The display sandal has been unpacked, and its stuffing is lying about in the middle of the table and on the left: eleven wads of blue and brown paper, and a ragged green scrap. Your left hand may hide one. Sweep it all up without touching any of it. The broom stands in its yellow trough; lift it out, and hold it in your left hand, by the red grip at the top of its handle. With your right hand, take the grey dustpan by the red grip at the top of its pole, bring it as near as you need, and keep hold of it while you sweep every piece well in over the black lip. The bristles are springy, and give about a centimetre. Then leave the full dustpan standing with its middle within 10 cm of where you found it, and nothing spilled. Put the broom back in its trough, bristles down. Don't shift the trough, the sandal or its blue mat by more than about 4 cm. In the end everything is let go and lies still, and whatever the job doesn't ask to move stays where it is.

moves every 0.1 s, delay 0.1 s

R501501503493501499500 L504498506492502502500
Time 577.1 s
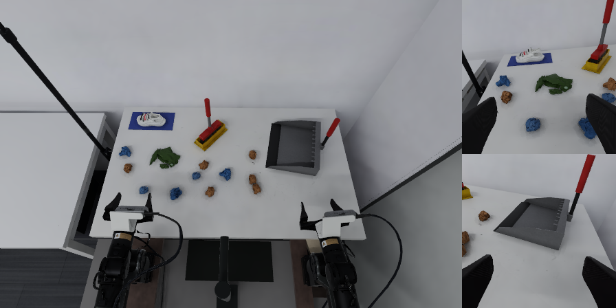C560 R568703323497530595599490507088 L420699328499523597600508499089

R502503506486502498500 L509495513485505503500
R504493515482502498500 L516478527481509504500
R505477523483503498500 L521462539481511504500
R509466536486503499500 L525454553484513503500
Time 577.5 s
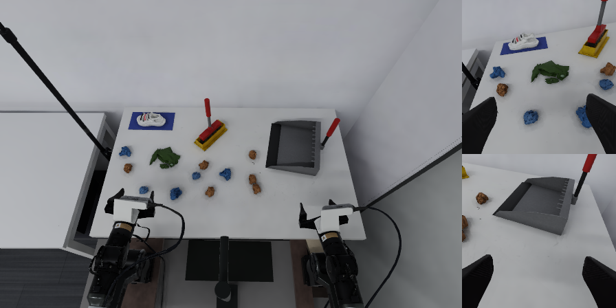C560 R568706324498547588599490507088 L422698332502540591599512492089

R511462546487503500500 L528455561485514502500
R514465554490501501500 L531461567487515501500
R515468558492500502500 L533465569489515500500
R517473560494499502500 L536471569491516499500
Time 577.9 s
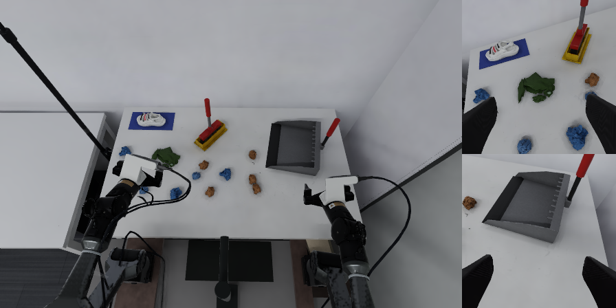C560 R572696338501561580600492505088 L431686352514558580595514474089

R519477560495499503500 L540476568492517498500
R522481559496499504500 L544479567494519497500
R522485558497498504500 L547481565495520496500
R522485554500498504500 L551484561496522495500
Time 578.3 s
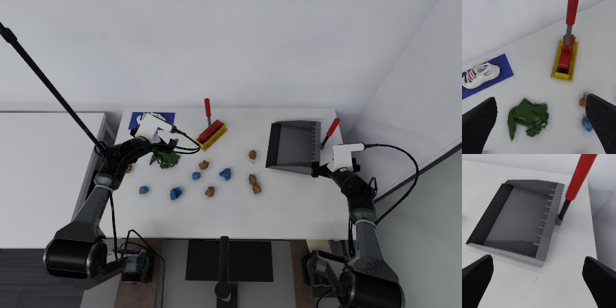C560 R581693361499568573600495506088 L444684381528569567588510453089

R521487550501497504500 L554485557497524493500
R518487542502497504500 L554486547499524492500
R514486535503497504500 L552484537501523492500
R509484526504497504500 L544479522503519492500
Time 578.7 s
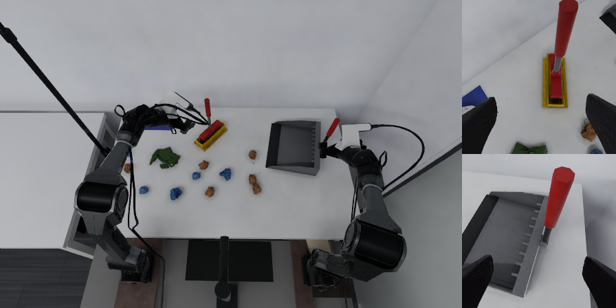C560 R589695375497570571600498506088 L456689400542572555576505436089

R505483519504497503500 L538473511503516492500
R499480510504497503500 L528466499504511492500
R495478504504497502500 L521460491504508493500
R492477501504497502500 L517457486504505493500
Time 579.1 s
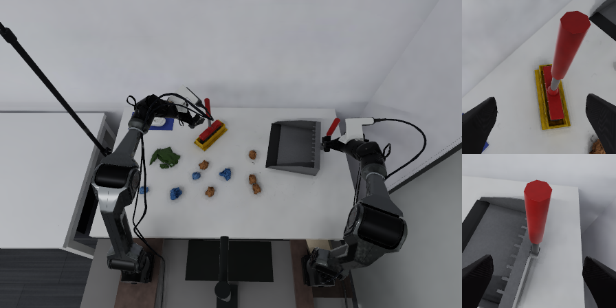C560 R594697381497570571600499506088 L463695409550573547567502426089

R492477500504497502500 L516456486505504493500
R492477500504497503500 L515457485505504493500
R492477499504497503500 L515457485504504493500
R493480499504498502500 L513460487504504494500
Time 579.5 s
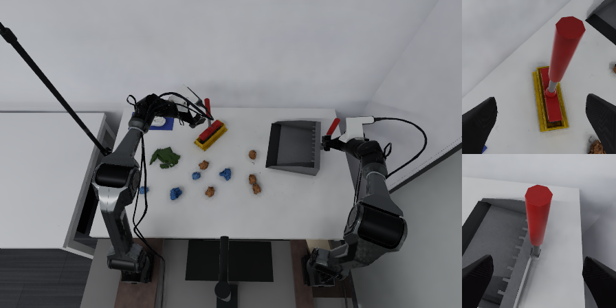C560 R593696381495570571600500507088 L465694408552572547567501425089

R495485499503499501500 L509468491504502496500
R498491500 L504480495503501498500
R499496500 L501492498
hold
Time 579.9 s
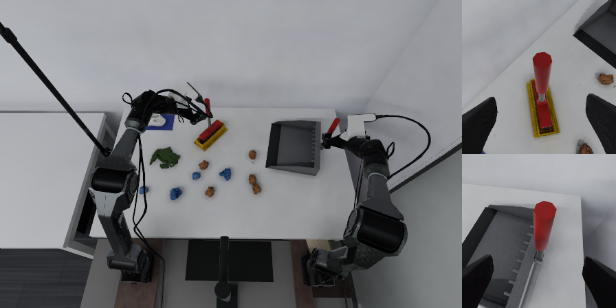C560 R592692381493568573600501508088 L467684406556568548564501424089

hold
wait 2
R500504507 L505504505
R500508514 L511507510499498499500
R500511521500500500487 L517511516499498499487
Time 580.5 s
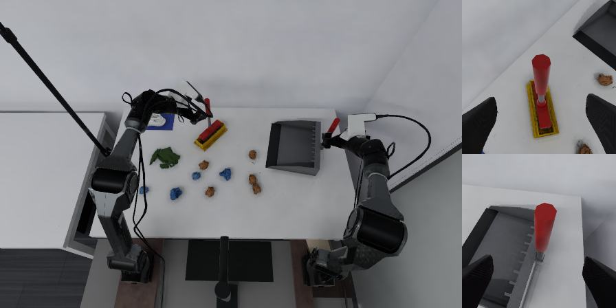C560 R592691382493567574600501508088 L468684406556567548565501424089

R500515526499500500487 L520516519500498500487
R499515528500500499479 L519517521500498501479
R499513527500500499484 L517514521501498502485
R499510524501501499480 L514510518501498501481
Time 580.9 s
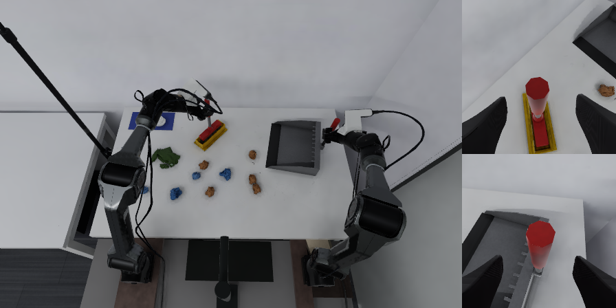C560 R592695389493568573600502508065 L475688411557567548565499424066

R499506521501501499487 L511506516502499501487
R499503513501501499460 L506503511502499501460
R499501507501501499460 L501501507502499502460
R500501503501500499465 L498501504502499502466
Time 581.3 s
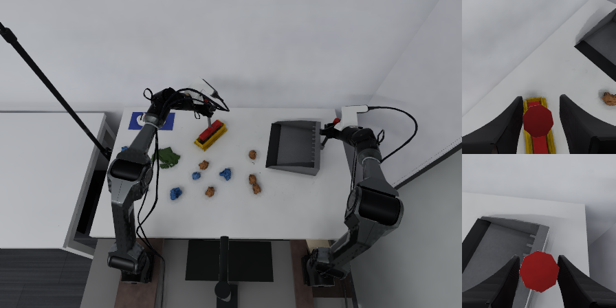C560 R592697395493567574600502508028 L480690414557567548566499425028

R500501503500500499481 L498501503502499502481
R500501502500500499481 L498501503502499502482
R499501502500500499481 L499500503502499502482
L498500503
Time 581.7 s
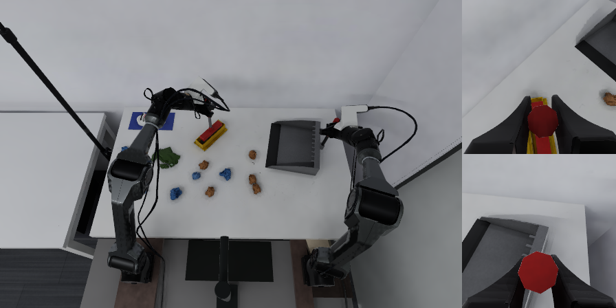C560 R592697395493567574600502508020 L480690415556567548566499425020

L498500503
L498500502
L497500502
L497500502
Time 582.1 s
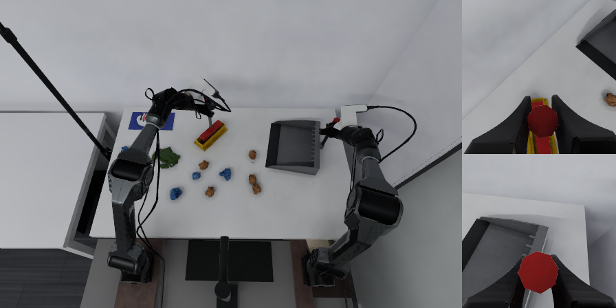C560 R591697396493567574600501508020 L480690415555567549566501425020

L498500501
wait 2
R503487500502501503490 L500490500
R505474500504502507490 L500480499
R504473491504502507490 L500465498
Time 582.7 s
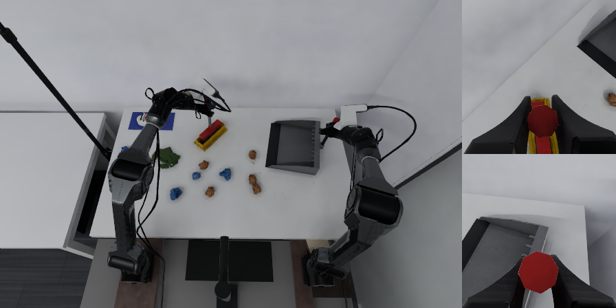C560 R592697396493567574600501508020 L480689415555567550566502425020

R503474481504501507490 L500454497
R500480463503501505490 L497455491500499498490
R496487448503501505490 L495458485500497498490
R493493436502501505490 L486471472501493497490
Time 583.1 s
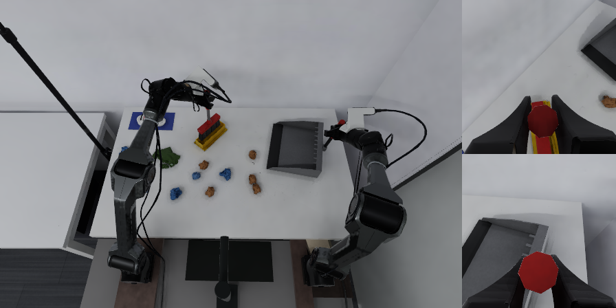C560 R594694388492567574600505506020 L479679415554568549566502425020

R491497430501500506490 L478477462502489497490
R492496429501499504490 L469486450503485497490
R492495429501499502490 L463492445503482497490
R492495438 L459499443503480497490
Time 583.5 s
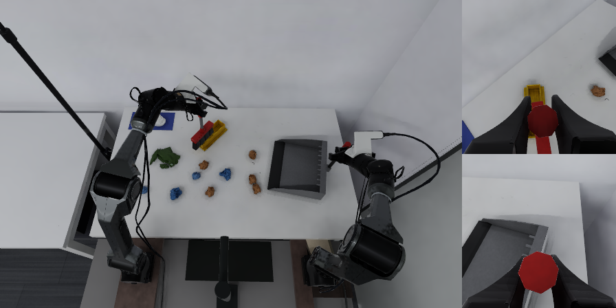C560 R593693362494566574600504505020 L470675398547569555575501434020

R491497447501498502490 L458503443502479497490
R490501460500497504490 L462505452501481498490
R489503471499497505490 L467506460501483498490
R489503485499498506490 L474507474500486499490
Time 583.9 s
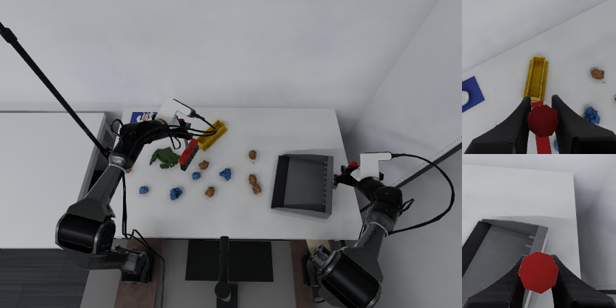C560 R593691347496566575600500505020 L459676379537568563586501448020

R489502494500498507490 L480508483500489499490
R490502499500498508490 L488506495500493500490
R490502501500498508490 L494505503500496500490
R490502501501499508490 L497503508
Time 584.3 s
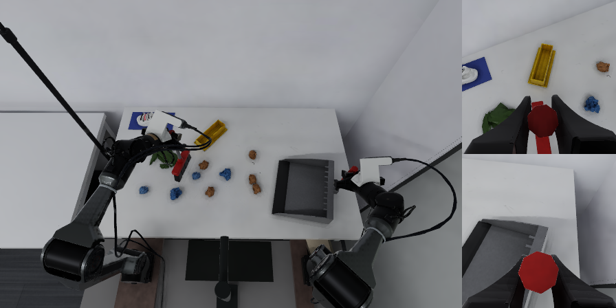C560 R593692344497567574600499506020 L453677371531568566590500457020

R490502502501499508490 L497503509
R489508502500499505490 L498503509
R488513503500499501490 L498503509
R488517503499500497490 L498503508
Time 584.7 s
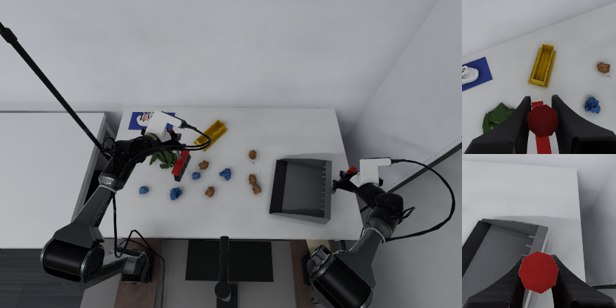C560 R591693344494567574600502506020 L453677371531568567591500458020

R490518503499501495490 L499503506
R496510503500502496490 L499502504
R500505502 L499500503
R502503501 L500499502
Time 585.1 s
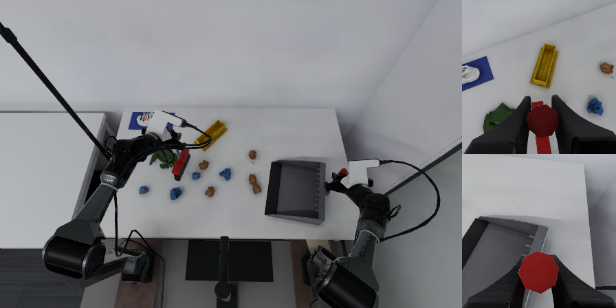C560 R587697345495567574600499507020 L452678373530568567591500459020

R502503500 L500499501
R503503500
R503503500
R503503499
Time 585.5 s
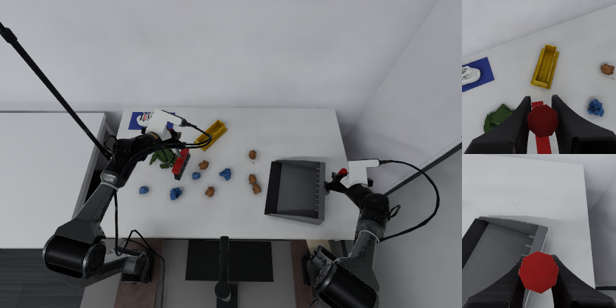C560 R587697345496567574600499507020 L452678373530568567591500459020

R502502499
R501502499
R501502499
R501502499
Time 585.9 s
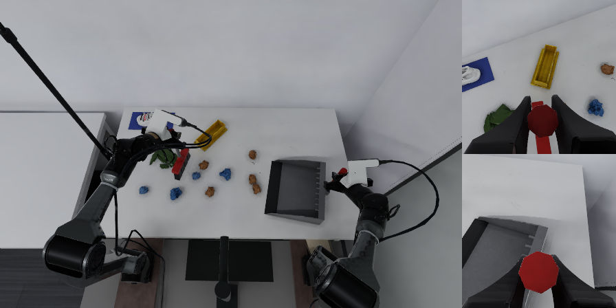C560 R587697345496567574600499506020 L452678373530568567591500459020

R501502499
R501502499
R501502499
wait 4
L510498491501502500490
L520497483501503500490
L537497469501505500490
L549497459501507500490
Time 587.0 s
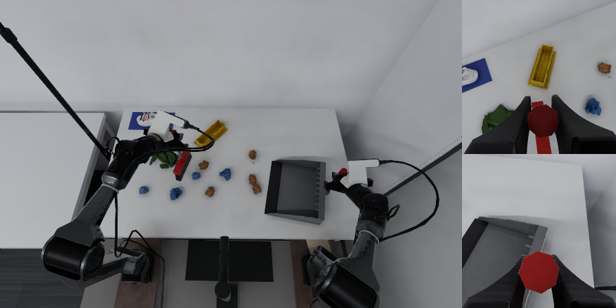C560 R587697345496567574600499506020 L456678371531568567590502457020

L545501462500506500490
L536505469500504501490
L519520482
L508534491501501501490
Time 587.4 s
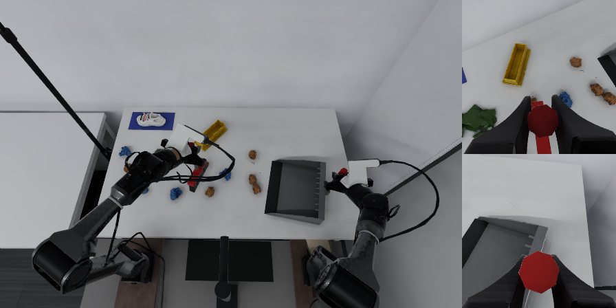C560 R588697345496567574600499506020 L470678359535568565587502451020

L504536495
L505531496501500502490
L513519494501494503490
L514509496502492503490
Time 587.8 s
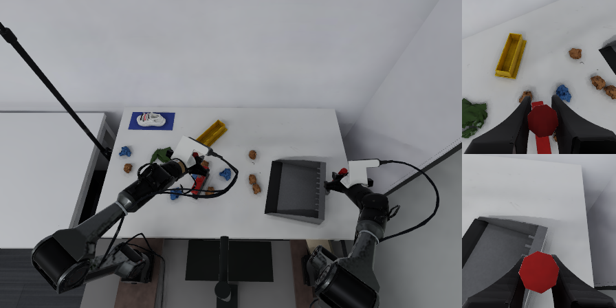C560 R588697345497567574600499506020 L472688356534568565588502452020

L520505494502485503490
L530501498503482504490
L539496501504479503490
L543492505506484502490
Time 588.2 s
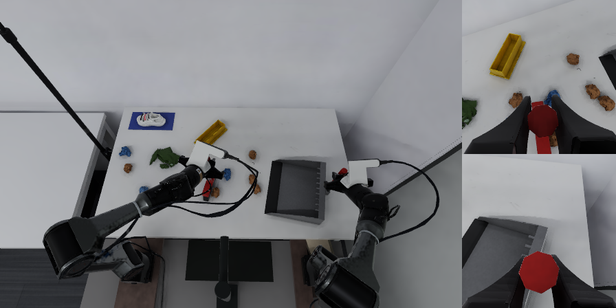C560 R588697345497567574600499506020 L485688354524566571594503466020

L542490508506489502490
L541489509506495504490
L541487509506500505490
L541485506506504505490
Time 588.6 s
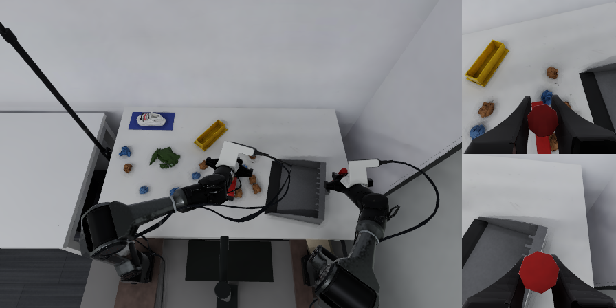C560 R588697345497567574600499506020 L503687355523565573595500470020

L541484503506507505490
L540484498506510505490
L540483495506511505490
L538482491507511504490
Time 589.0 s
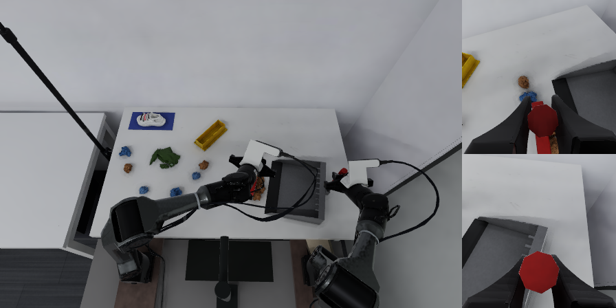C560 R588697345497567574600499506020 L521686354531564570592499460020

L537481488507510503490
L533478488506502502490
L531475490506495501490
L526472491506490501490
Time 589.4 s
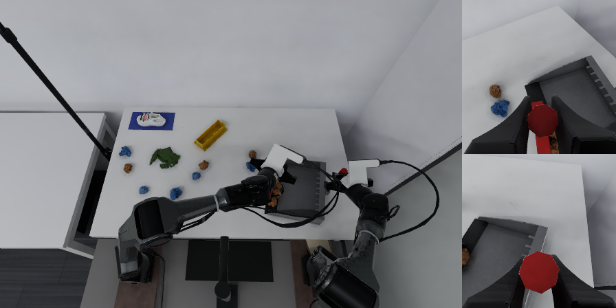C560 R588697345497567574600499506020 L538686350538564567587500451020

L522470492506487501490
L513466494506487499490
L506463495506487498490
L485455500506490499490
